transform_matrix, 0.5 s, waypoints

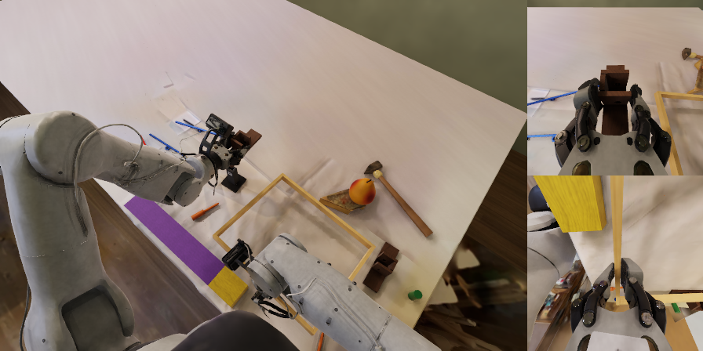R 275 87 81, -7 4 -100, 100 -2 -7, 10. L 520 418 167, 94 8 -33, 8 -100 0, 48. Camera 177 17 868, 38 33 -86, 66 -75 0
right matrix: 0.020 0.998 -0.066 0.275 0.999 -0.017 0.044 0.087 0.043 -0.067 -0.997 0.081; gripper: 0.010
left matrix: 0.334 0.080 0.939 0.520 0.024 -0.997 0.076 0.418 0.942 -0.003 -0.335 0.167; gripper: 0.048

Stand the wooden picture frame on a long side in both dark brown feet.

right matrix: 0.208 0.939 -0.275 0.327 0.927 -0.099 0.361 0.063 0.312 -0.330 -0.891 0.280; gripper: 0.000
left matrix: 0.333 0.079 0.940 0.520 0.023 -0.997 0.075 0.418 0.943 -0.003 -0.333 0.166; gripper: 0.004
